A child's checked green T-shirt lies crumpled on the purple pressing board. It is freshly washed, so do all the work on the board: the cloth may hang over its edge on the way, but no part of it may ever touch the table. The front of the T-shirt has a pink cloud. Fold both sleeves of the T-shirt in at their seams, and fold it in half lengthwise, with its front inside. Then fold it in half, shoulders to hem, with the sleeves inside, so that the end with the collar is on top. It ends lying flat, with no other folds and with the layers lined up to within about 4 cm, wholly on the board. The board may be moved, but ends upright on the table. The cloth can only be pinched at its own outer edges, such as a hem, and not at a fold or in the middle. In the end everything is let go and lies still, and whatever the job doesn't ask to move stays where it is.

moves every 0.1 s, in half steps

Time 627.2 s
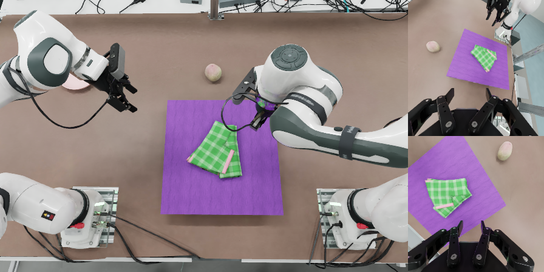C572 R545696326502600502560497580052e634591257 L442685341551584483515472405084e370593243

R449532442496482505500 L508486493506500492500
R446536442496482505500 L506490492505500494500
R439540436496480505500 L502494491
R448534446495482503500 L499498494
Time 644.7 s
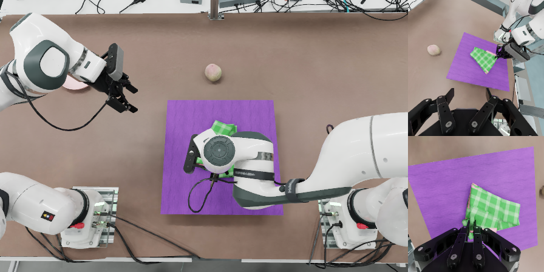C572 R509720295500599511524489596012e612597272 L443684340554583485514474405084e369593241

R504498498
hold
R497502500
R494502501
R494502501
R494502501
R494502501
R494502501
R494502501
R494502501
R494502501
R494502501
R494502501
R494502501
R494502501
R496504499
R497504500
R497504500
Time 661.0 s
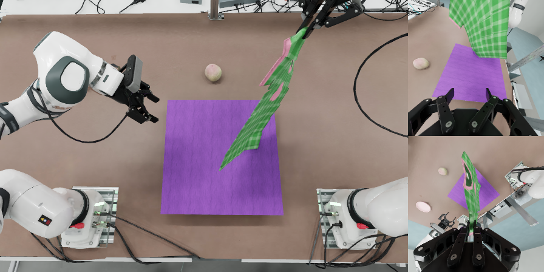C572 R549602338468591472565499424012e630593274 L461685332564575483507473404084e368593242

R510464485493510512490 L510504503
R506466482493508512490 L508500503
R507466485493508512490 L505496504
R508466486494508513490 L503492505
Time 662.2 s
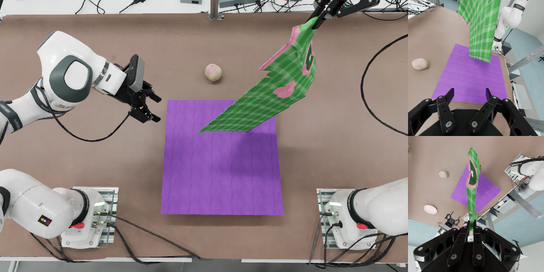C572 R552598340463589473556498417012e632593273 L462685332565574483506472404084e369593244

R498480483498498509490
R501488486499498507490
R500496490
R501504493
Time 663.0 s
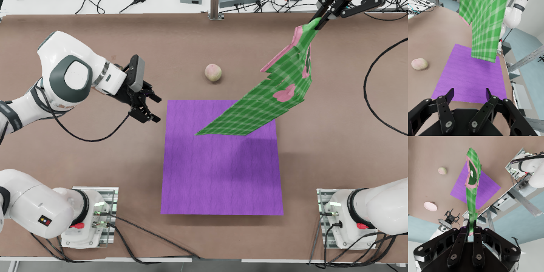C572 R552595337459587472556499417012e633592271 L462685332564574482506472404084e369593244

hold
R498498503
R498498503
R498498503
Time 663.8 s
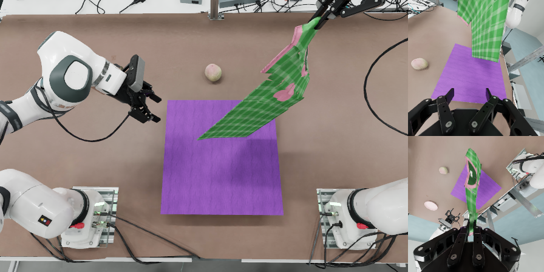C572 R552595338459587472557500418012e633592271 L462686332564574482506471404084e369593244

hold
hold
hold
hold
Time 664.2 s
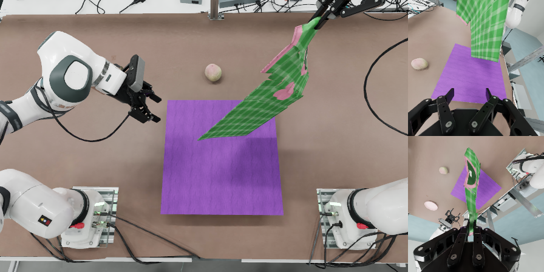C572 R552595338459587472557501418012e633592271 L462686332564574482506471404084e369593244

hold
hold
hold
hold
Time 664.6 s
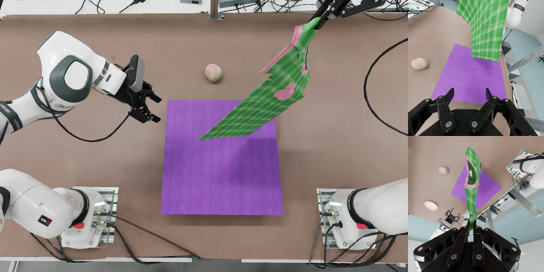C572 R552595338459587472557501418012e633592271 L462686332564574482506471404084e369593244

hold
hold
hold
hold
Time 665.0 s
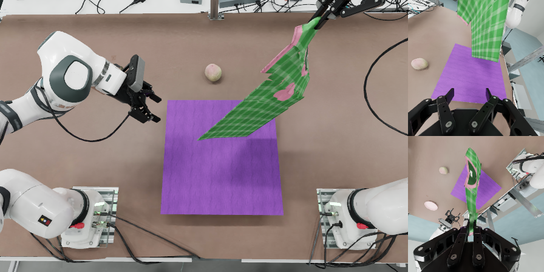C572 R552595338459587472557501418012e633592271 L462686332564574482506471404084e369593244

hold
hold
hold
hold
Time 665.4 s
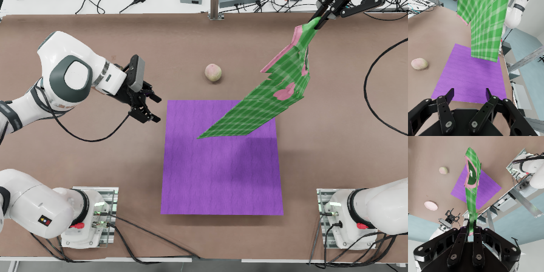C572 R552595338459587472557501418012e633592271 L462686332564574482506471404084e369593244

hold
hold
hold
hold
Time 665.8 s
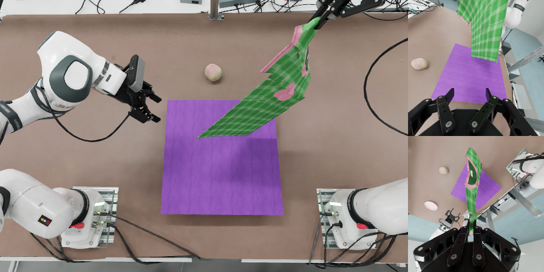C572 R552595338459587472557501418012e633592271 L462686332564574482506471404084e369593244

hold
hold
hold
hold
hold
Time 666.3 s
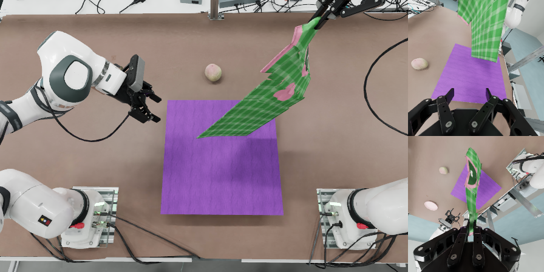C572 R552595338459587472557501418012e633592271 L462685332564574482506471404084e369593244

hold
hold
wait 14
L513484480506494502500
L531470461512486504500
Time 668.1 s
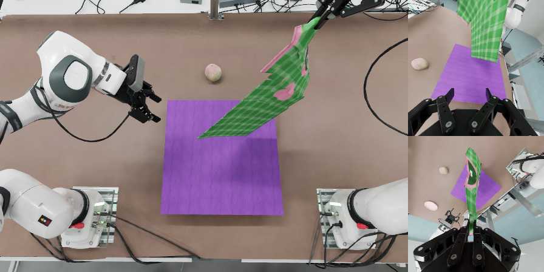C572 R552595338459587472557500418012e633592271 L463685332565574482507471404084e368593244

L543458442515478507500
L558448421524470509500
L559444406528464510500
L552448409529462508500
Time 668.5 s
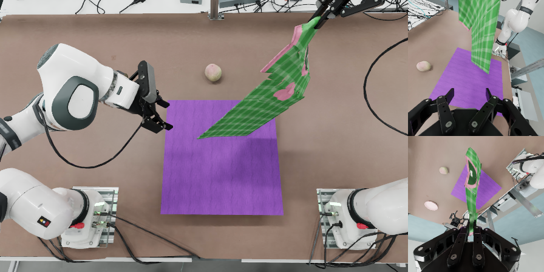C572 R552595338459587472557501418012e633592271 L474675321562578496520479404084e364598230

L542454418528464507500
L530466437525468507500
L513482464519476505500
L509490479518480506500
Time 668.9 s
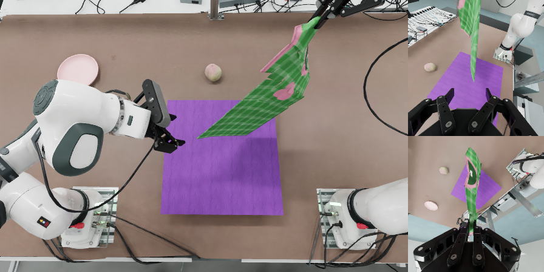C572 R552595338459587472557501418012e633592271 L481668309560579511533488406084e360606216

L505494491517482508500
L505496497515482510500
L505494497515484507500
L507492501515486507500
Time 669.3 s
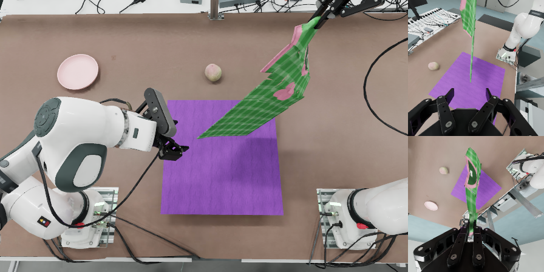C572 R552595338459587472557501418012e633592271 L483666304558580518540492408084e359610211

L505490504513488506500
L505490507513490506500
L505492507511490506500
L505492507511490506500
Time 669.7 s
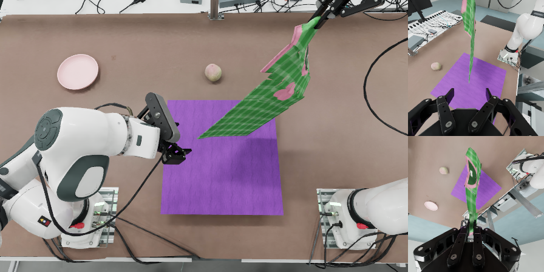C572 R552595338459587472557501418012e633592271 L485664302556580522543495410084e360612208

L505494507511492506500
L503496510511494506500
L498498512509494505500
L496500515506494505500
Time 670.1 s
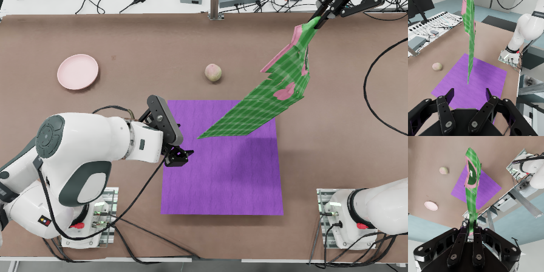C572 R552595338459587472557501418012e633592271 L486663301556579524544496410084e360612207

L495502516506496505500
L495502516506496505500
L495504516506496505500
L497502513506496505500
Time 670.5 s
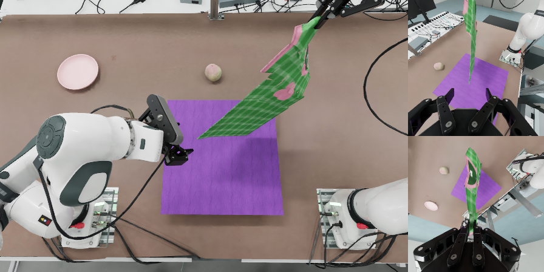C572 R552595338459587472557501418012e633592271 L485663302554580526545498411084e361613206

L498502509
hold
hold
hold
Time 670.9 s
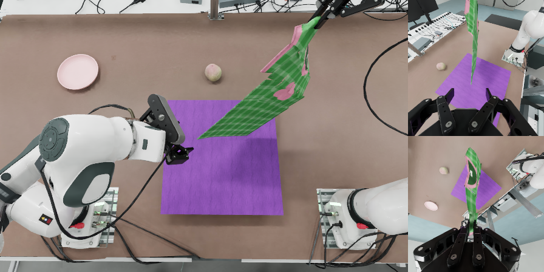C572 R552595338459587472557501418012e633592271 L485663303553580528546501411084e362613205

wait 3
L518520512498508499500
L534538527498514499500
L545550536498518499500
L560564540496516499492
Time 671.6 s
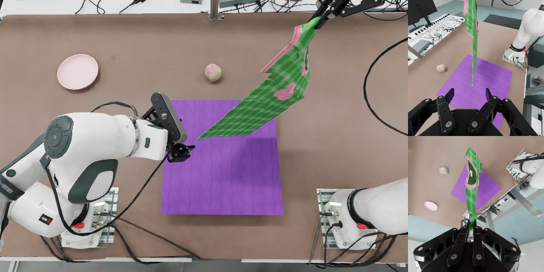C572 R552595338459587472557500418012e633592271 L487665306553580528544503410084e364610208

L567568535494512498492
L569560526492508497492
L566548519494508495500
L557534515494506495500
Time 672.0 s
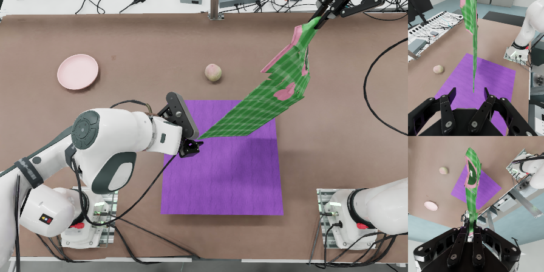C572 R552595338459587472557500418012e633592271 L493673310553580527542503409076e370604216

L550526514494506495495
L544522512494506495495
L540520511495506493500
L538520510497504495500
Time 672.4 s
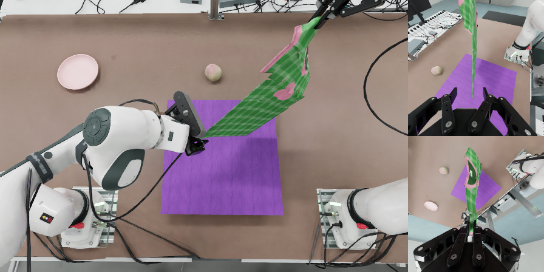C572 R552595338459587472557500418012e633592271 L496676311553581526541503409071e374601220

L537522509497504495500
L537522509495504496500
L535520507494504495500
L531516506494504495460
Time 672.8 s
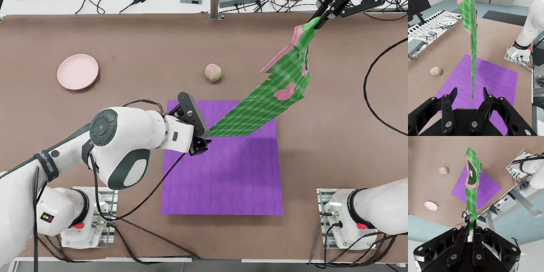C572 R552595338459587472557500418012e633592271 L498677312553581527541503409071e376600222

L526512506495504493460
L523510503495504493460
L520510503497504495460
L520508501495504496460
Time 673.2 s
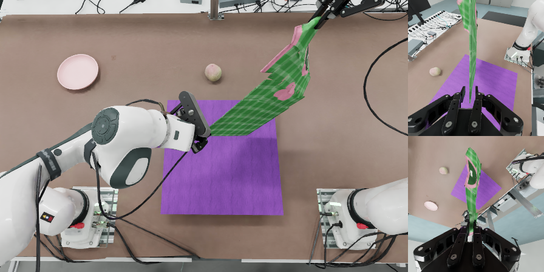C572 R552595338459587472557500418012e633592271 L500678312554580526541502409026e377599224

L517508501495504496469
L513506503497504498479
L508504503498502499488
L503502502498500499488
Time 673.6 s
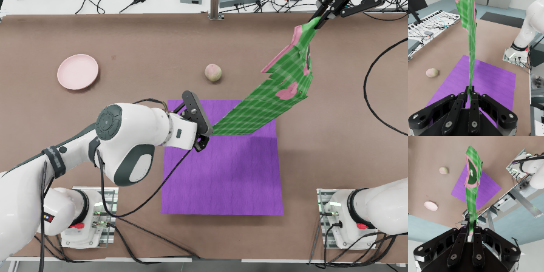C572 R552595338459587472557500418012e633592271 L502679313555580524539500408012e378598226

L500498500500500500488
L497496498
L497496498
L494498498
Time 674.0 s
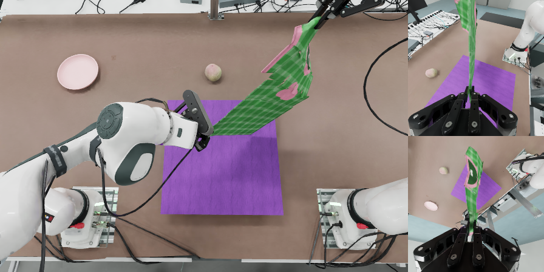C572 R552595338459587472557500418012e633592271 L502679313555580523539499408012e378598227

L494498498
L494498498
L494498498
L494498498
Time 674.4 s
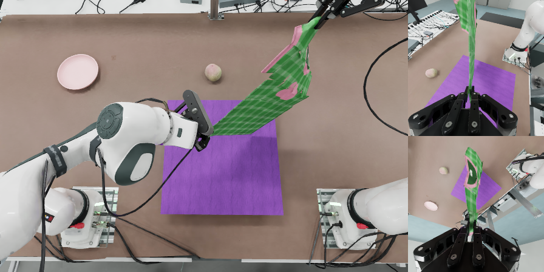C572 R552595338459587472557500418012e633592271 L502679313556580523539499408012e378598227

L494498498
L494498498
L494498498
L494500498
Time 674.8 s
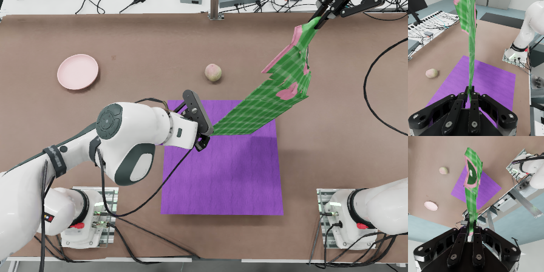C572 R552595338459587472557500418012e633592271 L502679313556580524539500408012e378598227

L494502498
L494504498
L494506498
L496506499
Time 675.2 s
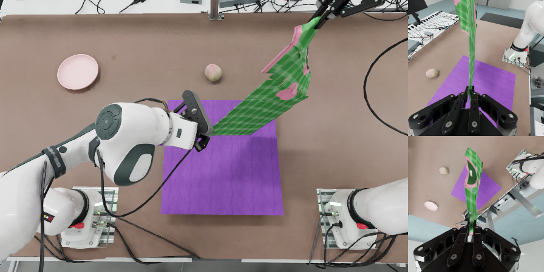C572 R552595338459587472557500418012e633592271 L502678313556580524539500408012e378598226

L496504499
hold
hold
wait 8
R510504510502506497490 L522484485491492498490
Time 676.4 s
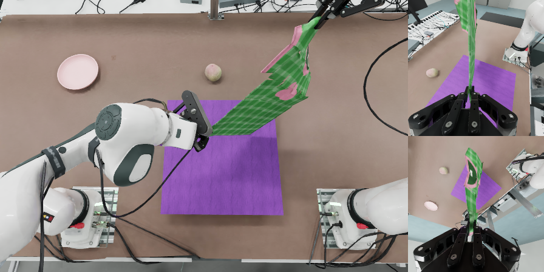C572 R552595338459587472557500418012e633592271 L502679313555580524540500408012e378598226

R518508522505510497490 L542470470482484496490
R523510529508512496490 L557458464478480495490
R525510536510514497490 L570444461475476496490
R530512539512516497490 L573440466472474496490
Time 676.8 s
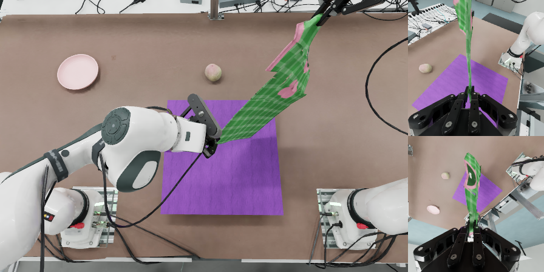C572 R555597342461589477553501415012e633592271 L508675305555581520548489413012e379599224

R531512535511516499490 L570442473474476497490
R532514533511516499490 L573440476474476497490
R535518530511516499490 L575440476472474496490
R534520527511516499490 L575444476472476496490
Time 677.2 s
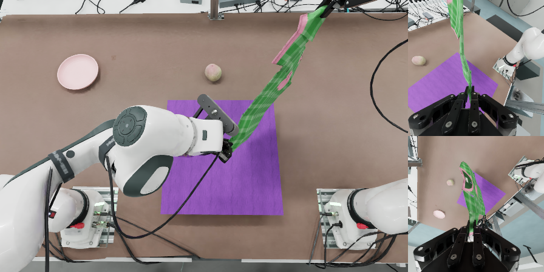C572 R558598348462591484548504412012e634592270 L516667298554582516558477422012e383600223

R536524526512516497490 L581442475470476496490
R537526524512518497490 L585442476468476495490
R534526522511516499490 L585444480468478495490
R535530520510516497490 L591440482467478494490
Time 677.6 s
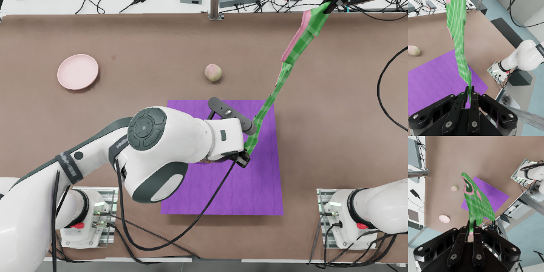C572 R561600352463592490543508410012e635592268 L524662292554583513566468432012e386600224

R535534520510514497490 L592436484467478494490
R532536518508514499490 L590436487468478492490
R532538515508512499490 L593430489466478491490
R533542513508510499490 L596426492465478493490
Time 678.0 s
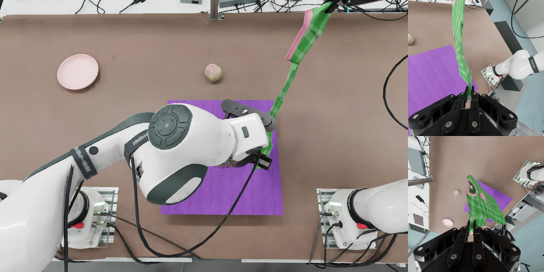C572 R565603356464593495538510408012e636591265 L534656287554584509573459445012e392599228

R534542512507508501490 L593424495466480491490
R533546510507508501490 L596418495465480490490
R533548510507506501490 L598410496463478489490
R534548509508506499490 L592408497463478489490
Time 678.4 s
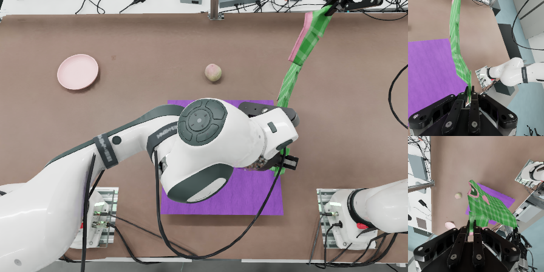C572 R567609359465594499533511406012e637591261 L547651282554584504579451463012e400598237

R533550506508504499490 L591398498464478487490
R533552506510504500490 L588390498464478487490
R532550505510502500490 L581386501467478487490
R535556505511504499490 L585388499464474484490
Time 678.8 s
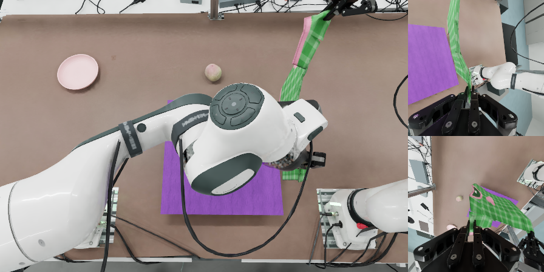C572 R569614361466594501530512406012e638591258 L557646279554584498582447478012e408599243

R537560504511504499490 L591394495462468483490
R540572504510502497490 L586422502474474484490
R540578501508500499490 L576444507487482487490
R537576499507498501490 L564456510497488488490
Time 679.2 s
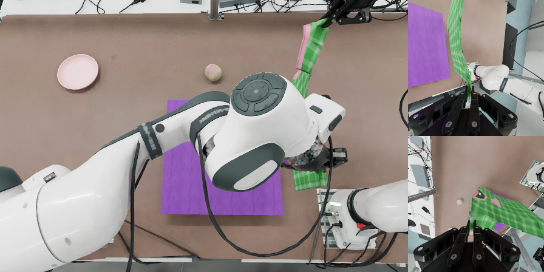C572 R572623363467594504528514405012e640591254 L567643275556582491582443497012e417604243

R534570496507498501490 L548460513500492487490
R532560492506498502490 L537456514498494486490
R530550491506498502490 L530450516497496485490
R527540491506498502490 L528444520498498483490
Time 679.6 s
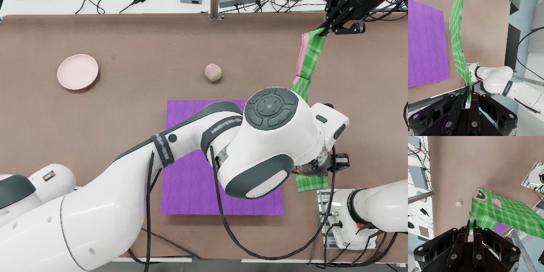C572 R574631363468595505528514405012e640591252 L570649275555583492583445498012e421607240

R525528491506498502490 L527436521498498483490
R522526492506498502490 L525436520499498482490
R521524493506498502490 L525436520499498482490
R521528493506496502490 L526440518499498482490
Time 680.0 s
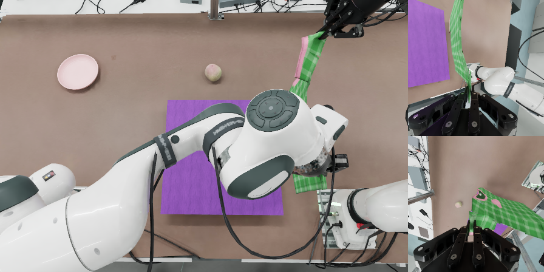C572 R575633363468595505528514405012e641592250 L570651275554584492584445498012e422608240

R521530493506496502490 L528444520499498482490
R522528492506496502490 L527444521499498482490
R521522493506498502490 L525440523498500480490
R519516492506498502490 L524434521498500480490
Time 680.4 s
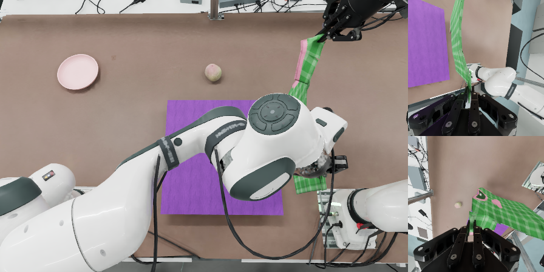C572 R576636363468595505528514405012e641592250 L571653275554584493584446499012e423608240

R519510492506498502490 L522430520499500479490
R518510494505498504490 L519426521501500480490
R518508494505498504490 L521426519501500480490
R516510492 L519426518499502482490
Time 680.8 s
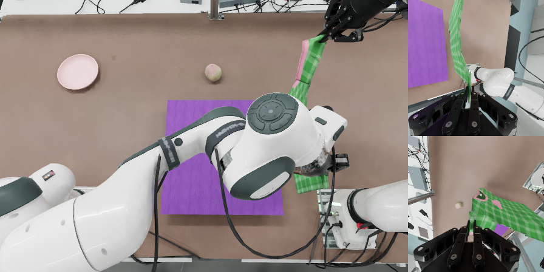C572 R577636363468594506528516405012e641592248 L573652276557582493582443499012e423608240

R509506492 L514432514500502484490
R501504493 L505446509499502489490
R495500496 L501462506498502493490
R493498499 L498482499
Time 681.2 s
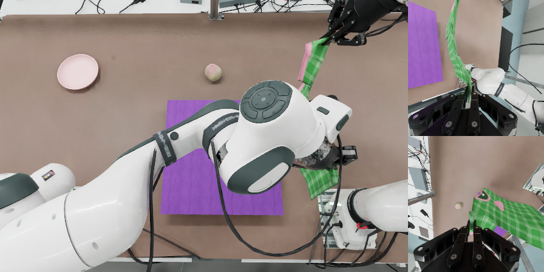C572 R579637362468594507529517406012e642592246 L574644278562578493579438499012e422607241

R490498503
R492498504 L500508497
R495500503 L501510496
R496500505 L501510496
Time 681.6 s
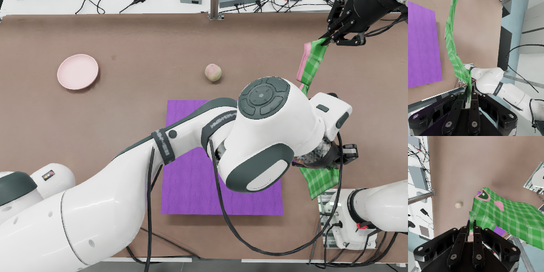C572 R578637362466594507528517406012e642592246 L574643277562578492578438499012e422607242

R498500506 L500510497
R499500504 L500510497
R499500504 L500508500
R499500504 L499508502
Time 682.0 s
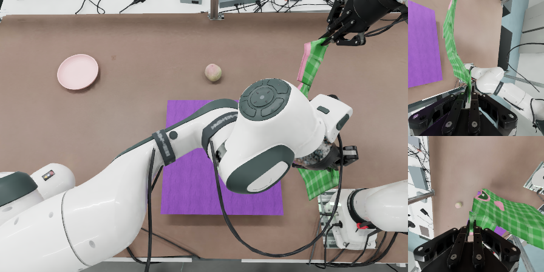C572 R578637362466594507528517406012e642592246 L574644277562578492578438499012e422607242

R499500504 L499506502
R499500504 L500504503
R499500504 L500502503
R498498503
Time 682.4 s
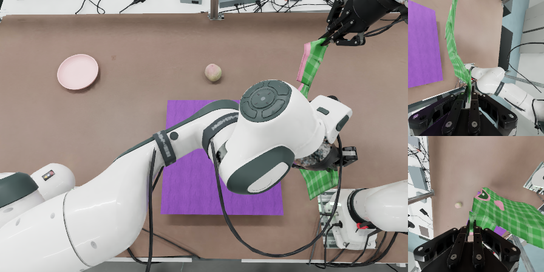C572 R578637362466594507528517406012e642592246 L574644277561579492579438499012e422607241

R498496503
R498496503
hold
hold
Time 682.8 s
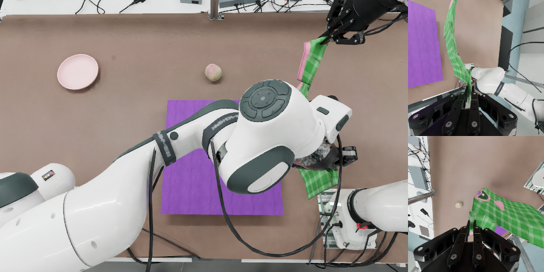C572 R578637362466594507528517406012e642592247 L574644277561579492579438499012e422607241

hold
hold
hold
hold
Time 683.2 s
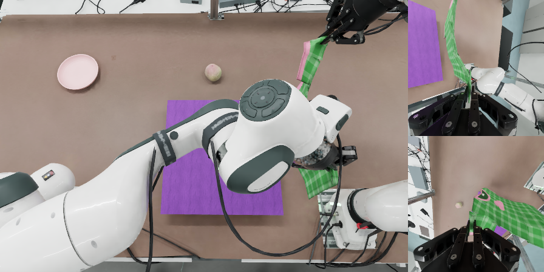C572 R578637363466594507528517406012e642592247 L574644277561579492579438499012e422607242

hold
hold
hold
hold
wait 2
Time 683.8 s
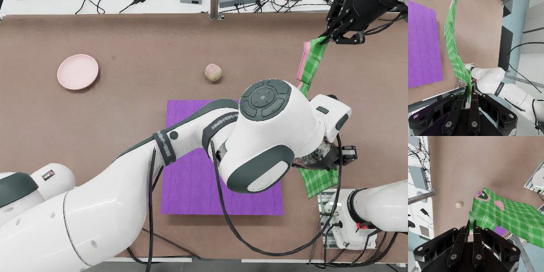C572 R578637363466594507528517406012e642592247 L574644277561579492579438499012e422607242

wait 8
R470504499 L476504499500500503490
R440510498 L453510498499500507490
R413516500 L430516498498502509490
R422514505 L431520497497502510490
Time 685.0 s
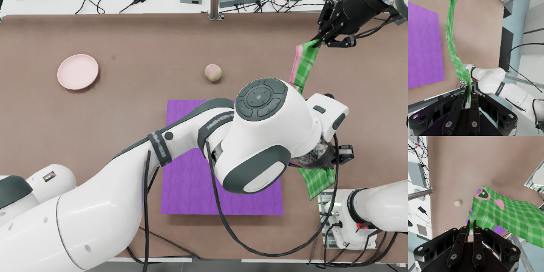C572 R571638361467594506531516406012e641592248 L571644278560579493580439499012e420606240

R417516511 L420530495496502512490
R416518512 L411536493494504513490
R406520512 L402540491493504515490
R422516512 L416538490491504511490
